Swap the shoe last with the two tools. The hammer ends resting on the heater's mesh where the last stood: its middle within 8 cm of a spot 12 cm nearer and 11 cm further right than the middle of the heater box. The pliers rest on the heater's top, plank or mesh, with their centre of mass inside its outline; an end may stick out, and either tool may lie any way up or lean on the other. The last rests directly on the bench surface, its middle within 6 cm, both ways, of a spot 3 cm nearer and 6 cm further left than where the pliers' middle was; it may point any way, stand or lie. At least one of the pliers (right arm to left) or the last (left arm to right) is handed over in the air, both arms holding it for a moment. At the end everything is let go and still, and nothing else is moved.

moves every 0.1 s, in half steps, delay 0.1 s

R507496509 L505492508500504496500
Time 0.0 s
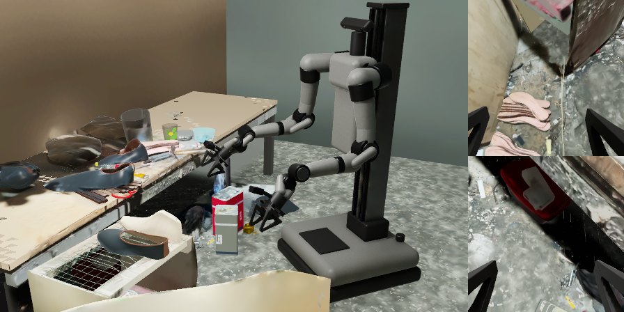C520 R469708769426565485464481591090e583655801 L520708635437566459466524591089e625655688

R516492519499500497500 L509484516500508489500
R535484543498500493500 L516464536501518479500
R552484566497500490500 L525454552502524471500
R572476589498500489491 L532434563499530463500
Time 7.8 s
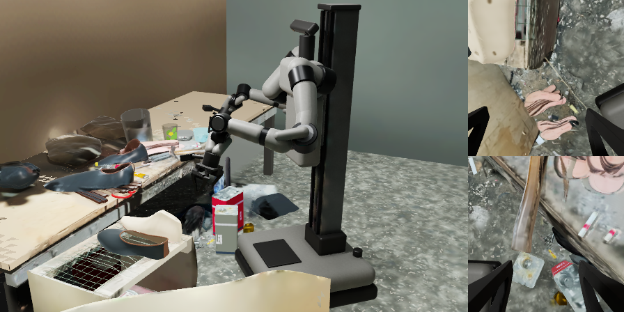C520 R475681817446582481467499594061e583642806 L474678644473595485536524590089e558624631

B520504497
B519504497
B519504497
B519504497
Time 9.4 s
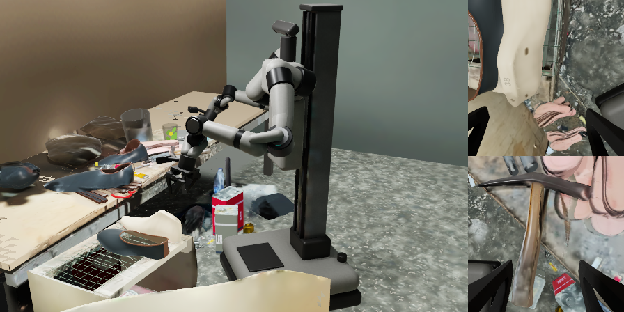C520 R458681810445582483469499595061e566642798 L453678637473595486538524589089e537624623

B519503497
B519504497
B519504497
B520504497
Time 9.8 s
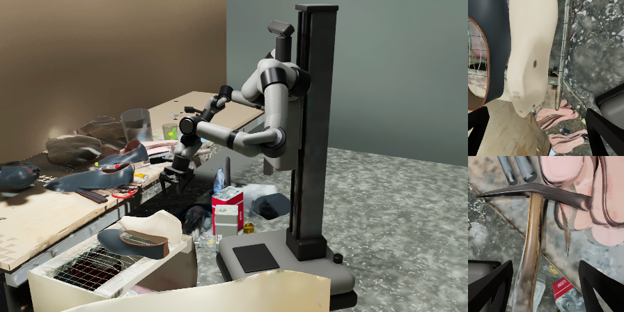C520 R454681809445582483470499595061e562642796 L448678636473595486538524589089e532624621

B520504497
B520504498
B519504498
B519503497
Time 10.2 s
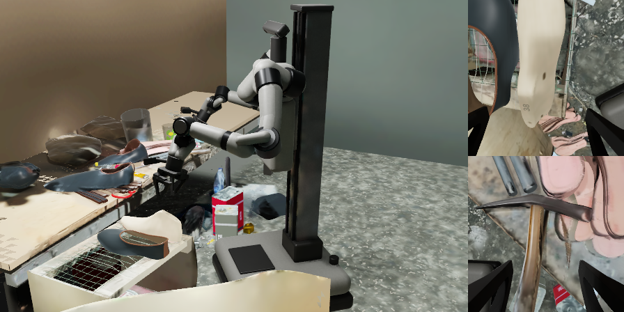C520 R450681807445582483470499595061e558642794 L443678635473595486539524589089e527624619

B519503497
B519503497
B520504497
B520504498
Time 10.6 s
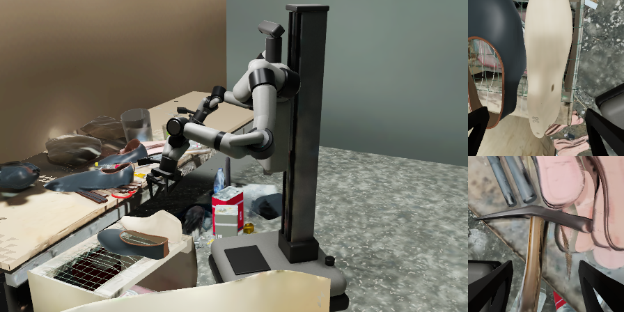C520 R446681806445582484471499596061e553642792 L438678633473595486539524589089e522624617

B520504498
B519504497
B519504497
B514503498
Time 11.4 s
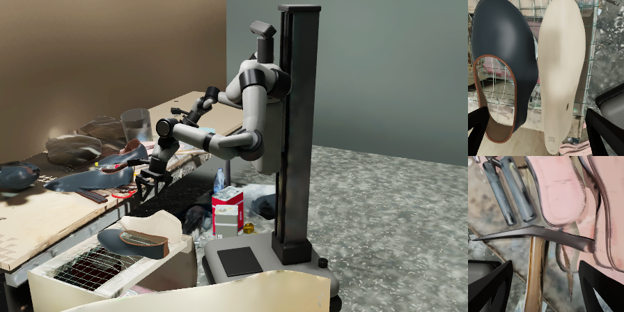C520 R439681804445582484471499596061e547642789 L430678631473595486540524589089e514624614

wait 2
R504508499501502494500 L508514502497498497500
R509516496503502488500 L515526506494498492500
R517530496506506477500 L528550513489496487493
R524538496509508471500 L533564516483494484493
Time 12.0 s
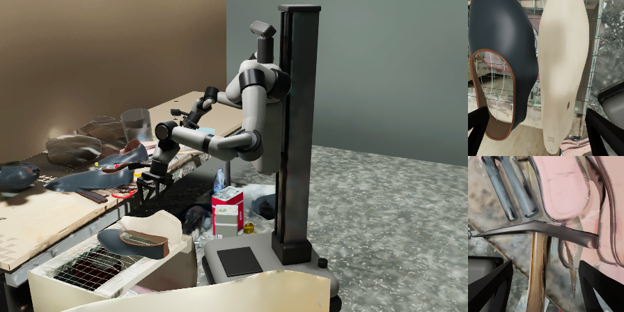C520 R441683803450585485473501596061e545641790 L432682631476595482539527588088e513625615

R520538495512508470495 L524564510487496486494
R521532497510508467495 L520558511493498488500
R507526504509506480500 L502548499
R501530504507504489500 L492548492
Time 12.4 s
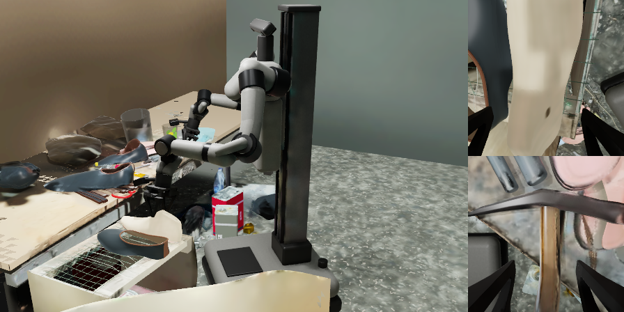C520 R446692801468594491477502597056e540639793 L437695632485595473539530587081e511628620

R501534506505504495500 L492538490e498508510
R499532506 L491528494e501514513
R497516505 L497516505
R497502505 L500506508
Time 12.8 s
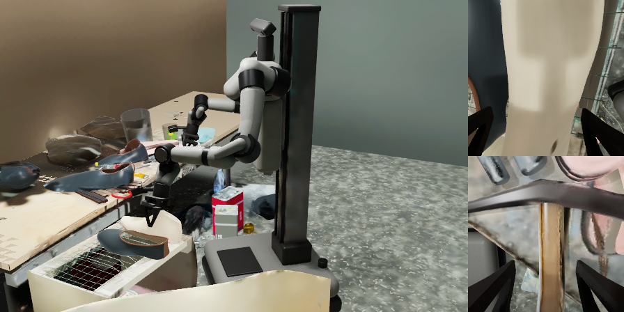C520 R446698801472596493478501598056e537640794 L435702629485595472539532586081e510629622

R497498505502502500460 L499500504502500500460
R499498506502502500460 L499500504502500500460
R499498506502502500460 L499500504502500500460
R501500504500500500476 L498498501500500502460
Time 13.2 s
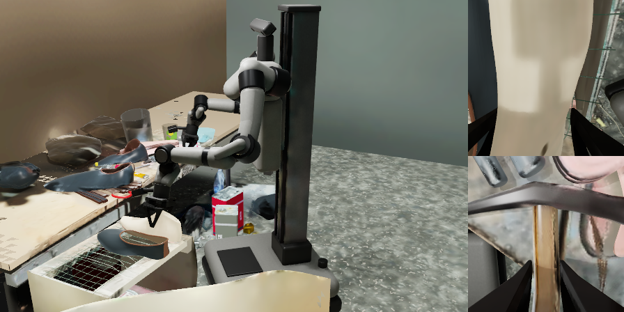C520 R446698801472596494478500598025e537640794 L436703630485595473539531587061e510630622

R501500504500500500476 L498498501500500502460
R501498502500500500476 L500498502500500500460
hold
hold
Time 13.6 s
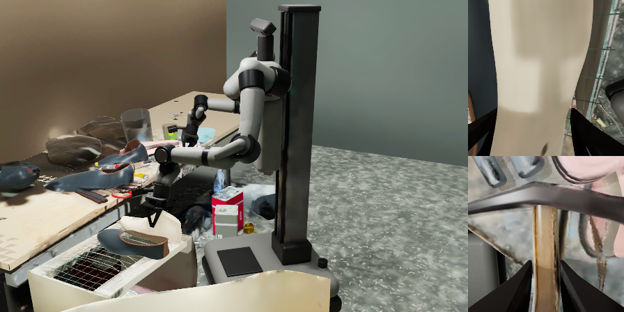C520 R445698801472596494478500598025e537640794 L435703630485595473539531587061e510630622

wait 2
R498482501 L501480504
R496464499499500504490 L502464507
R492426498498500508490 L503426503
R488398489498498510490 L496394491
R473384467498492510490 L491384438499498512490
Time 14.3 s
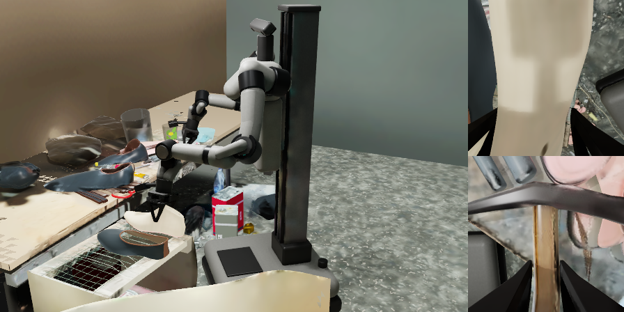C520 R445690803469595494480499598025e537638794 L438697634487596477540527588061e512628620

R462378443496484509490 L493388393502498519490
R435398410500464508490 L496410357503496521490
R424432389503450503490 L502432346504496517490
R426456371503446497490 L503442351504498517490
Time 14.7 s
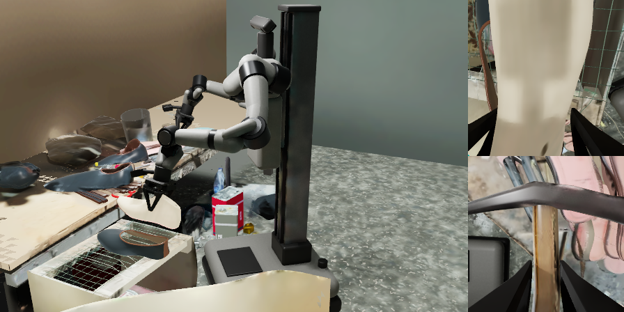C520 R439672795465593490471499596025e533633798 L437682620478596481537526589061e517613609

R424458379505448497490e376432544 L499438350504498519490
R424456379504448501490e370420536 L499442368502496517490
R423456387505450503490 L501448387501496513490
R432460381507450504490 L502464424500498508490
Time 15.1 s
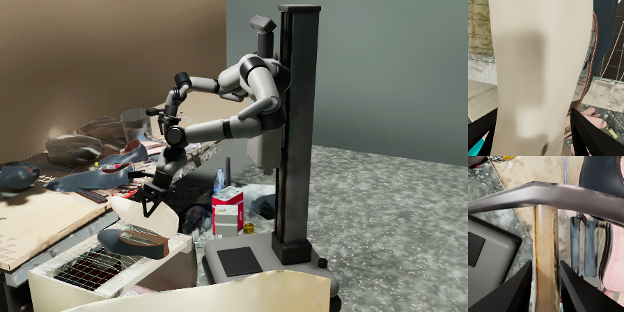C520 R426668768476594478438502578025e510623806 L437675595467594487533524591061e528595601

R440458372505448503490 L499470452501500506490
R451456373506442510490e388388477 L496476474
R454456367504438515490e403412460 L494478484
R477462348502428517490e420442449 L491478487
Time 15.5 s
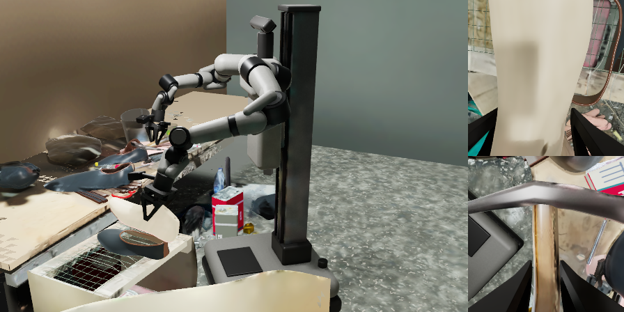C520 R419668745487596473416503554025e488607805 L439672585465593489531523592061e531591600

R495470334498424516490e430472440 L491478487
R513474336494430515490 L492478490
R519482356496440516490 L492478490
R534494362497440512490 L494482490
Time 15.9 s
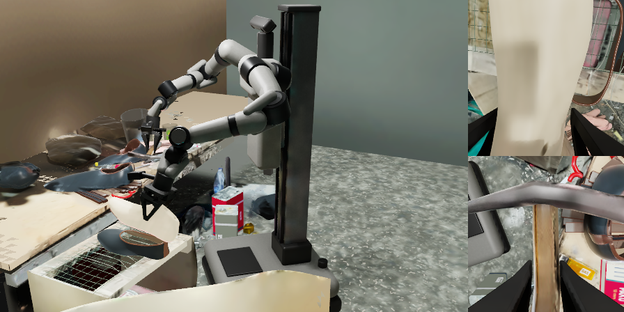C520 R420668714494595470400494503025e474601793 L438672585464593489531523592061e531591600

R544498354496438509490 L496486493
R542494354496440509490 L497490497
R540494355497440512490 L499494498
R543494356497438512490 L500496498
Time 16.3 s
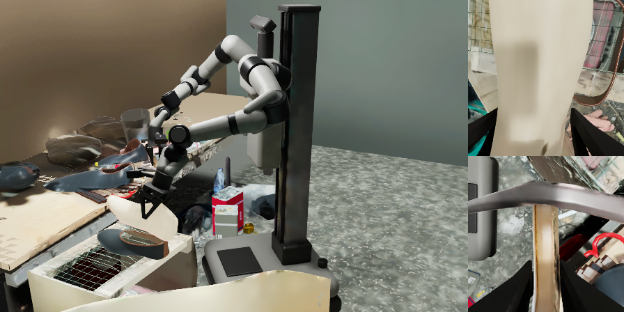C520 R429672688502595469408490463025e466604780 L438670584464592488531524592061e531590600

R546496355496438509490 L500496498
R546504355496438507490
R540512355498436510490
R525536366498442508490
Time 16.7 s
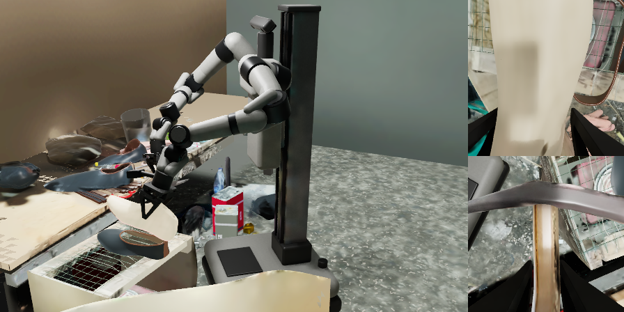C520 R436676666509595471428486432025e460608763 L438670583464592488531524592061e531590600

R512556375497450505490
R499566405498464501490
R496564423498470500490
R494540441496480499490
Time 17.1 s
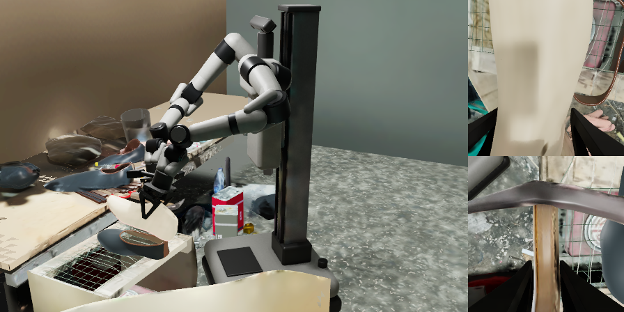C520 R437692645515596477459485410025e460613738 L438670583464592488531524592061e531590600

R498516448494488501490
R506494460492492500490
R507484471494496501490
R503482480
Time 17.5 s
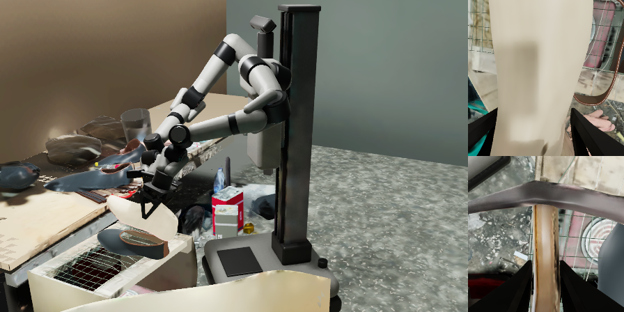C520 R436698640517596479466486407025e462615727 L438670583464592488531524592061e531590600

R499484485
R499484485
R499484485
R499484485
R499486487
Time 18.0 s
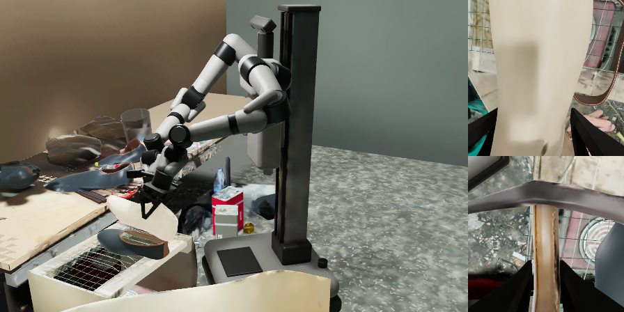C520 R436698639517596478467485407025e462615726 L438670583464592488531524592061e531590600

R499490494
R499494498
hold
hold
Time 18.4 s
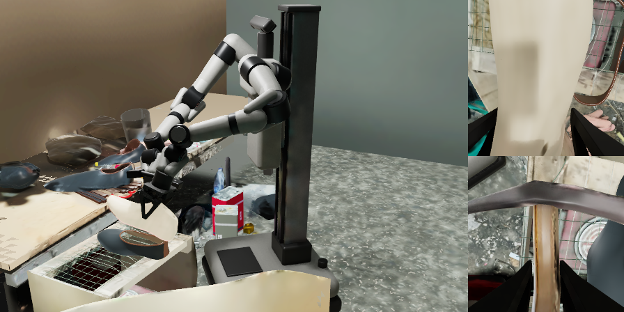C520 R436696637517596477467483407025e462614726 L438670583464592488531524592061e531590600

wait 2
R495518497
R492538490
R501542486
R515536481
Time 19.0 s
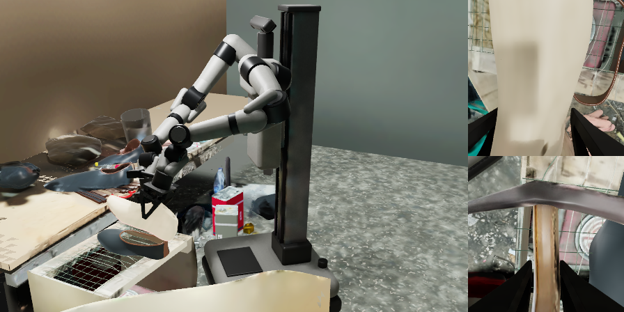C520 R433701638515596478466484407025e463614721 L438670583464592488531524592061e531590600

R515524479
R511520480
R514512485
R519504490
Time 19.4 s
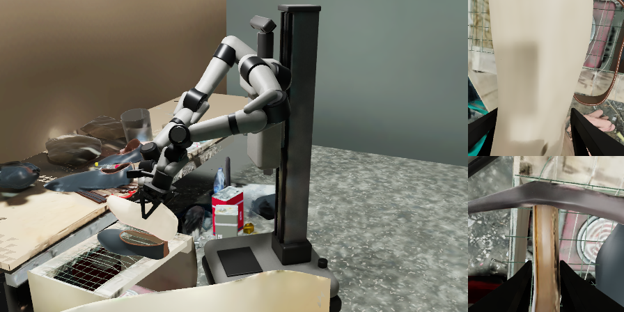C520 R433707636516596477466483407025e466614714 L438670583464592488531524592061e531590600

R514498495499498498524
R507496496499500498524
R502498499500500500522
R504502501502498500505
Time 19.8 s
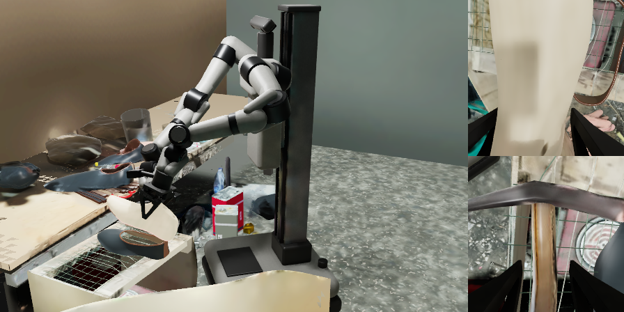C520 R434707634517596476466483407045e466614713 L438670583464592488531524592061e531590600

R503502503
R506500501
R505502505
R501502504
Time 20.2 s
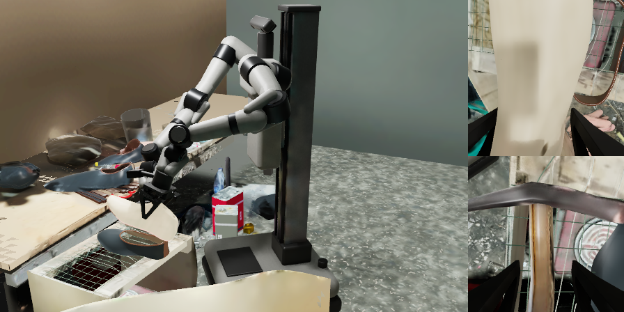C520 R434706634516596476467483407048e466614712 L438670583464592488531524592061e531590600

hold
hold
hold
hold
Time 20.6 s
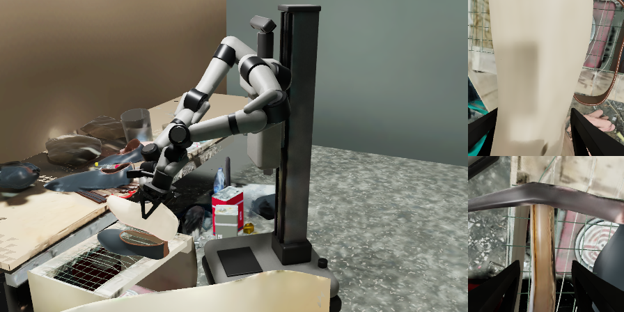C520 R434707634516596476467483407048e466613713 L438670583464592488531524592061e531590600

R499482506
R496466509
R473430518
R459410531
R460396556
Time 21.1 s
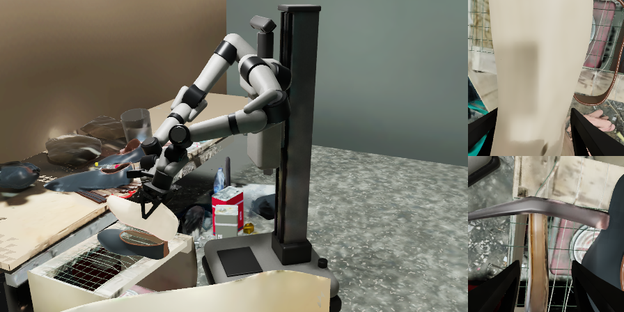C520 R436697634518595475468482407048e463610719 L438670583464592488531524592061e531590600

R455392573503506503500
R452414604501532496500
R452436620497556489500
R457464642495566486505 L496496517500504500490
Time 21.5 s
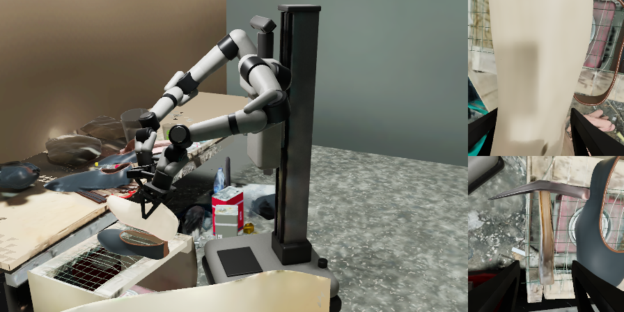C520 R431678643517595472461481410048e456602736 L438670583464592488531524592061e531590600

R456474648495566488505 L492494533500510500490
R459474649495564486505 L487490571500520500490
R461472643495564486500 L487490596500526498490
R459470642493566488500 L483486621500534498490
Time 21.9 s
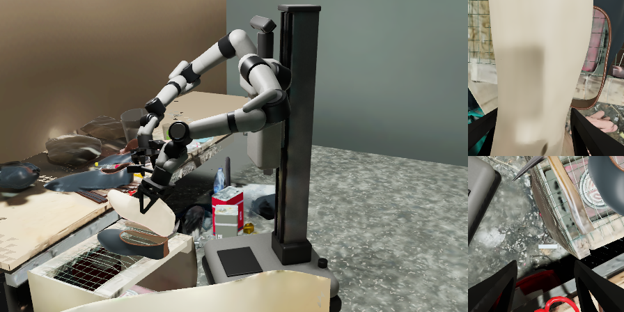C520 R424671672512591460421484440053e458596767 L436668591462592490539526589061e530590600

R467474644493566486500 L478482633500538498490
R470478647493566486505 L477482645500540500490
R470480647495566486505 L478482647500540500490
R478486647496566484505 L483486646499542498490
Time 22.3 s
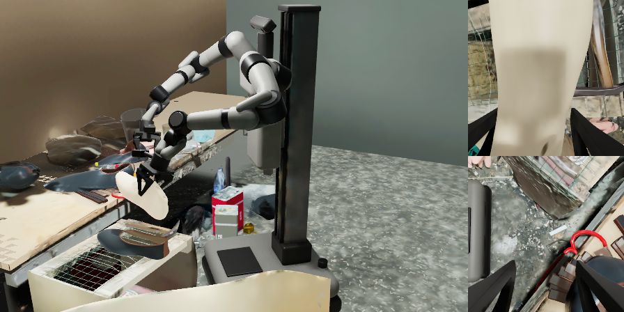C520 R418665698501587450402490481056e468589787 L431665617461592500560526575061e526591602

R485490647496566484500 L483484644495542495490
R494498649494560490500 L483482646495542497490
R500502650493554496500 L482480650496542499490
R506508650491546502500 L484482649497542497490
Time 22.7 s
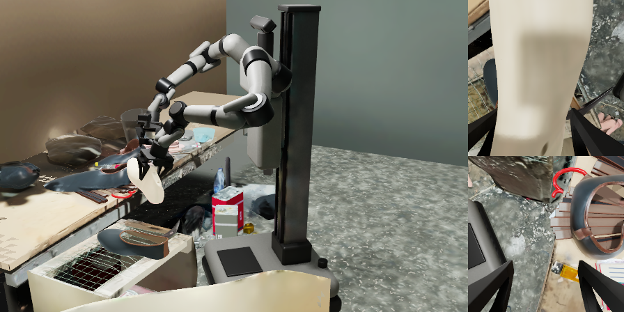C520 R416663721488584448402498519059e479581799 L429664640465593506578526557061e518594605

R511510649493542504500 L487484645495540497490
R521520647495540505500 L488484625494534499490
R528526645495540505500 L489486604496530499490
R530528645493540504500 L494490568499520498490
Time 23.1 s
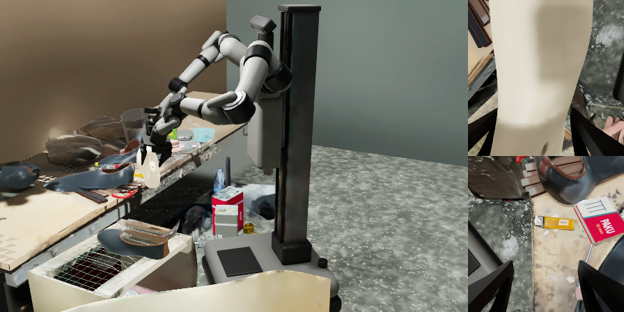C520 R419666750468579447413498549059e493569806 L426661670469594513592526530061e504594613

R529528649493540504500 L497494545499512498490
R531532643495538505500 L501498521
R534534640495538505500 L505502514
R535548611495528503500 L505504503
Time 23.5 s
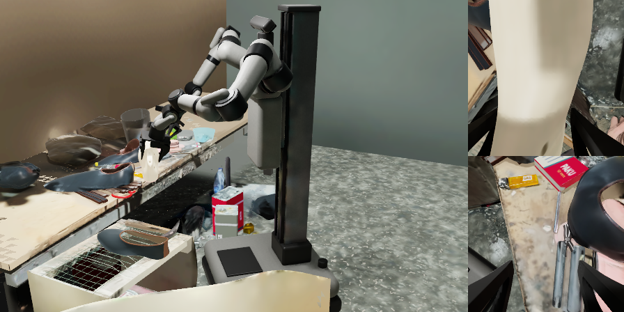C520 R424671777452573451428499570059e498565807 L425660677471595514594525523061e499593616

R537560585498518500500 L507502504
R528554546500508498500 L507502506
R521546515 L507502506
R508522502 L505500505
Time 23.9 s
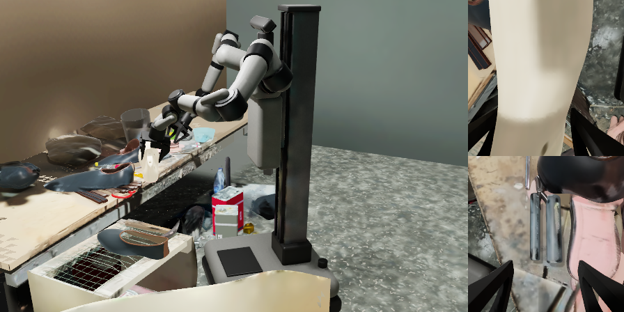C520 R430681793447573457436500577059e497570807 L425661677471595514594525523061e499593616

R503508503 L503498503
hold
R497496503
R497498503
R497498503
hold
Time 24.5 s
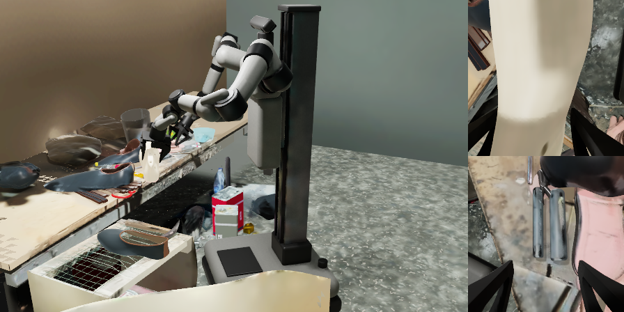C520 R431684793447573456436500577059e496572808 L426661677472595514594525523061e499593616

hold
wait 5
R490510491
R479522485
R469536474498500501500
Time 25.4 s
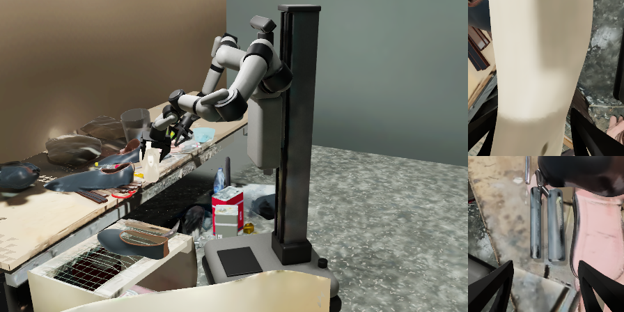C520 R430685792446572457437499577059e496574808 L426661677472595514594525523061e499593616

R470546472
R481544477
R488536481
R492532490
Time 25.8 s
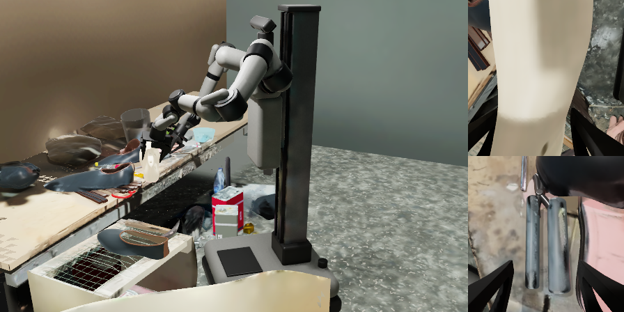C520 R424692787446571456436499577059e492582807 L426661677472595514594525523061e499593616

R493530494
R499520496
R504510499
R503502503500500498460
